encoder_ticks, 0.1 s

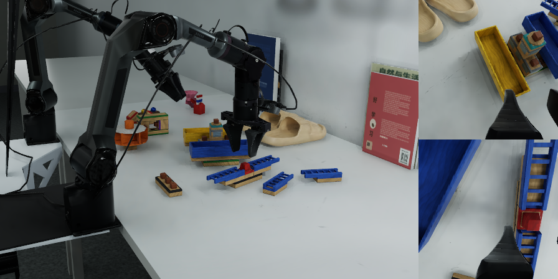R joints 6 110 -83 4 65 -11, 377 -247 81, 2 1 -100, 28 -96 -1, 48. L joints -32 88 -61 -19 25 20, 340 51 157, 48 -47 -74, -65 -76 5, 38. Camera -200 -1169 451, 44 84 -30, 89 -46 1
2114,3299,1104,2089,2786,1925,48,1687,3053,1359,1836,2333,2276,38

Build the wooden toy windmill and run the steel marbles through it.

2110,3307,1100,2077,2785,1931,49,1687,3053,1359,1836,2333,2276,38
